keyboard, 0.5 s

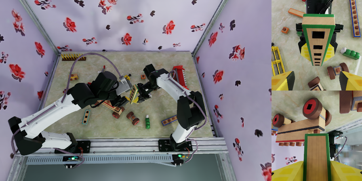R 1 758 365, -74 61 -28, 42 9 -90, 31. L -41 647 336, 61 71 36, 44 8 -89, 57. Camera 912, 2 88 48, 100 -2 0

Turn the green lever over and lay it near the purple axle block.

R> r1 x31 L> d1
